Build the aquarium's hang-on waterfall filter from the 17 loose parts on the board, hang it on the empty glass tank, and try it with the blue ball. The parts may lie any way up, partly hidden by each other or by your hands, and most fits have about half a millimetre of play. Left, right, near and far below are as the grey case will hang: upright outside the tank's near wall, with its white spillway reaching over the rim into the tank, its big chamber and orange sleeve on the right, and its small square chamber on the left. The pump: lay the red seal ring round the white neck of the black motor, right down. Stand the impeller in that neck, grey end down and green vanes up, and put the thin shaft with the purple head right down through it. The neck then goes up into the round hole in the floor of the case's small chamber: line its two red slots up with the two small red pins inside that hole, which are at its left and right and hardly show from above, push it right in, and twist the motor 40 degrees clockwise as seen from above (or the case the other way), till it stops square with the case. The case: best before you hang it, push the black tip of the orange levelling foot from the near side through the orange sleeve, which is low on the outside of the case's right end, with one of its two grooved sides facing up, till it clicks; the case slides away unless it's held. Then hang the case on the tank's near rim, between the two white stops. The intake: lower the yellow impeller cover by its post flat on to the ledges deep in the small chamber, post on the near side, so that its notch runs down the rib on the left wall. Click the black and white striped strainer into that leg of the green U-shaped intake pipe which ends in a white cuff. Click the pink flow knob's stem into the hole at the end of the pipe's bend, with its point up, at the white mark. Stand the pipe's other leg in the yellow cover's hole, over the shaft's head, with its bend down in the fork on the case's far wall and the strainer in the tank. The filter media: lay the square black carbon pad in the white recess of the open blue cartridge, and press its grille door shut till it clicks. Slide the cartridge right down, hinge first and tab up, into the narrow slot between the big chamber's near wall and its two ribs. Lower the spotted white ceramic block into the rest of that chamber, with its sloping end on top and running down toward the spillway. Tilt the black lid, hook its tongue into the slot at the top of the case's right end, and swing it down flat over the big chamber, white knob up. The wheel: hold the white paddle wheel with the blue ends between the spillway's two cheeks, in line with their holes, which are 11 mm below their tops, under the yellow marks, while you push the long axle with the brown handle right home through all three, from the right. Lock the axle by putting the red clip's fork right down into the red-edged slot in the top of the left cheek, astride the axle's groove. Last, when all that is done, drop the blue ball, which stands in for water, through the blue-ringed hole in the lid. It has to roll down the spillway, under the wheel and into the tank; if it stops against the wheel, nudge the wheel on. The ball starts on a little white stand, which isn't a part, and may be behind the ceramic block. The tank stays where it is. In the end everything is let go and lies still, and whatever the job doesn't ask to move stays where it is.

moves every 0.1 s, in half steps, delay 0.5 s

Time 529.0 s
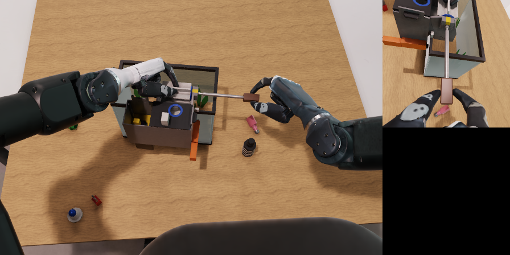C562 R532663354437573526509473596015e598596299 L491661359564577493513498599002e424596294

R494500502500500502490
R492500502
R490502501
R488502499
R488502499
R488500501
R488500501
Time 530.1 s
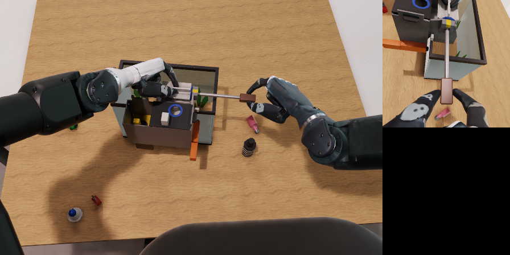C562 R530663354436573526509474596015e596596300 L491661359564577493513498599002e424596294

R478496499
R478496499
R480496501
R480498501
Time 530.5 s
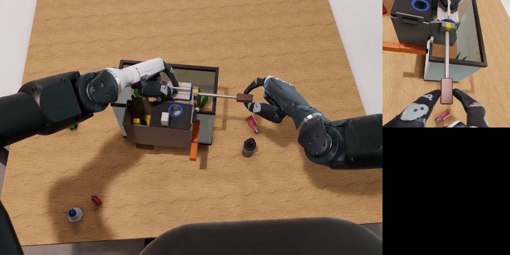C562 R528663354436573526509474596015e595596301 L491661359564577493513498599002e424596294

R480498501
R480498501
R480498499
R480498499
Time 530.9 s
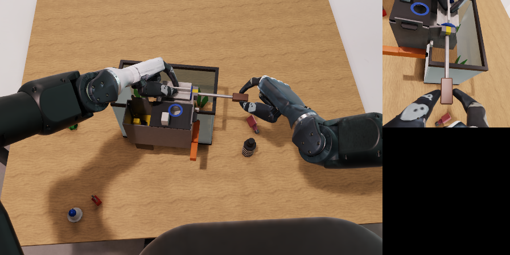C562 R526663355436573526509474596015e593596302 L491661359564576493513498599002e424596294

R480498501
R480498501
R480498499
R480498499
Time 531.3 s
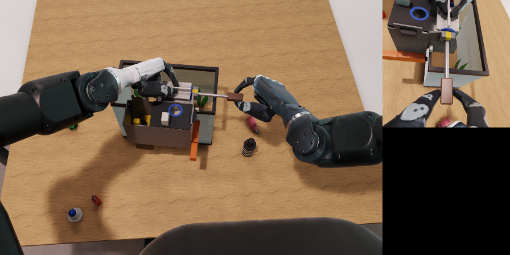C562 R523663355436573526509474596015e590597303 L491661359564576493513498599002e424596294

R480498499e478492505
R480498499e476492505
R478496499
R480498499
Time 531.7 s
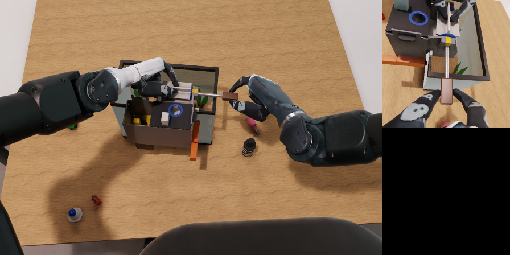C562 R520663355436573526509474596015e588597304 L491661359564576493513498599002e424596294

R480498499
R478498499
R478498499
R478498499
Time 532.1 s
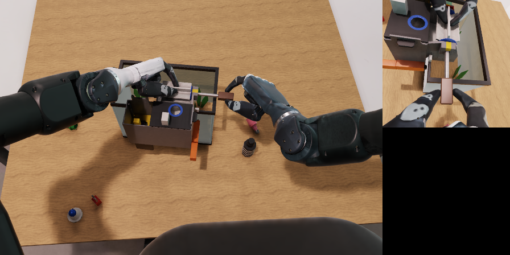C562 R518663355436573526509474596015e585596304 L491661359564577493513498599002e424596294

R478498501
R480498499
R480498499
R480498499
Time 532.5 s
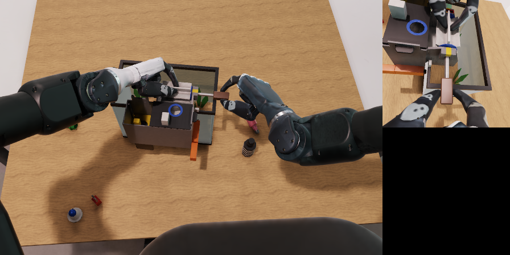C562 R515663356436573526509474596015e582596305 L491661359564577493513498599002e424596294

R480498499
R480498499
R480498499e476492503
R500500500500500500490
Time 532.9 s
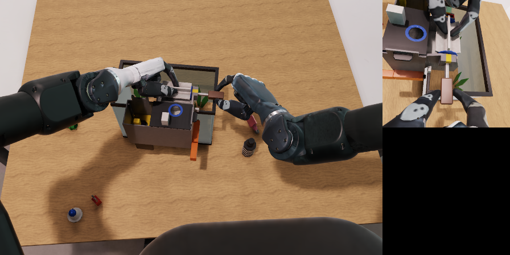C562 R513663356436573526509474596015e580596306 L491661359564577493513498599002e424596294

R500500500
hold
hold
L500500498500500500520
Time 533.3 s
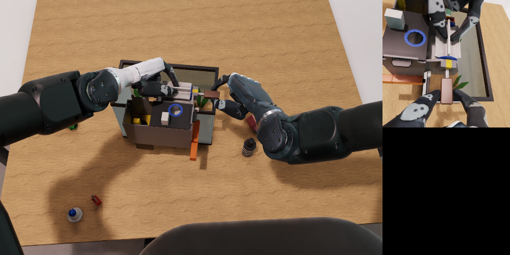C562 R511663356436573526510474596015e578596306 L491661359564577493513498599002e424596294

L500500498500500500520
L500498500500500500512
hold
hold
hold
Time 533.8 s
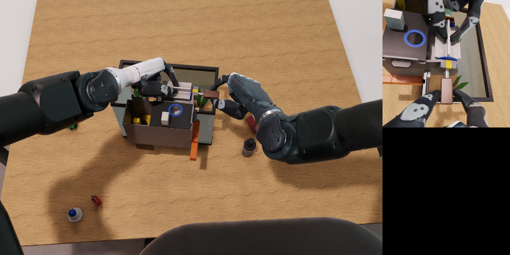C562 R510663356436573526509474596015e577595306 L491661359564577493513498599004e424596294

hold
hold
hold
hold
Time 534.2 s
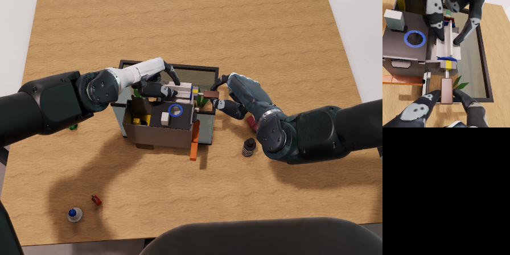C562 R510663356436573526509474596015e577595306 L491661359564577493513498599014e424596294

R498500498
R494500496
R492500498
R488500499
R484500497
R484500497
R482498497
R482498497
R480498497
R480498497
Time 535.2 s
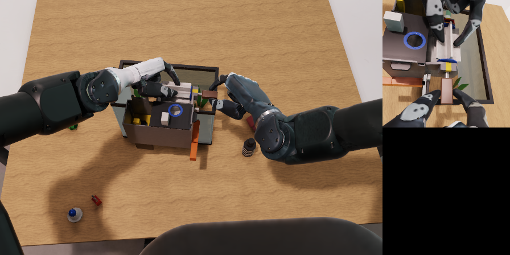C562 R509663356436572526509474596015e576596307 L491661359564577493513498599015e424596294

R500500500
R500500500500500500490
hold
hold
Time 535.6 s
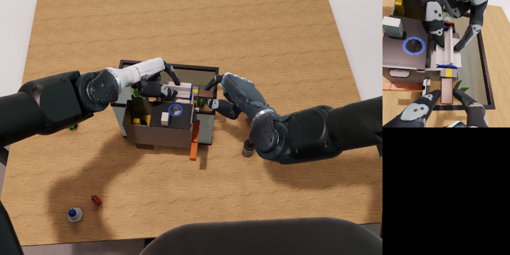C562 R507663356436572526510474596015e574596307 L491661359564577493513498599015e424596294

hold
R496500496
R496500492
R493498492
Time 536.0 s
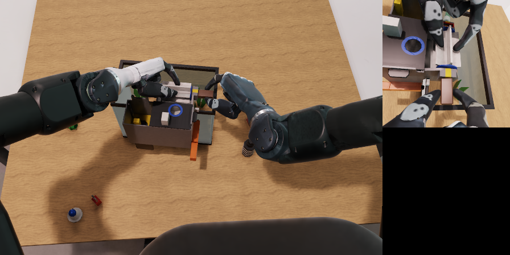C562 R507663357437573526510474596015e574596307 L491661359564577493513498599015e424596294

R490498493
R488496495
R484496495
R480496495
R478496493
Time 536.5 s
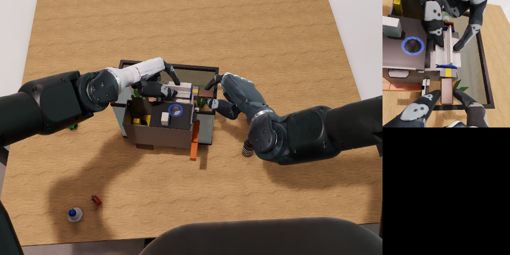C562 R507663357437573527511474596015e574596307 L491661359564577493513498599015e424596294

R500500500500500500490
hold
hold
hold
